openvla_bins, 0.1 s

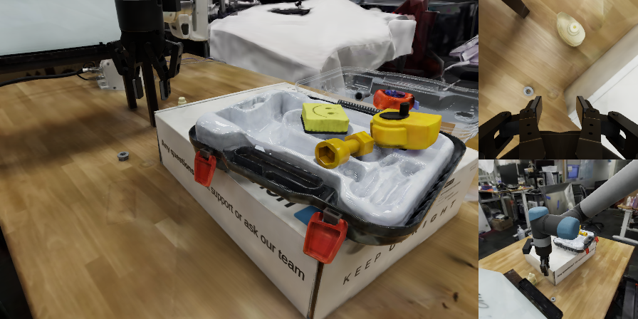R -167 -132 597, 0 87 50, 98 9 -16, 43. Camera 331, -1 -86 -51

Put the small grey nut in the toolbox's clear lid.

120 131 127 128 132 130 130
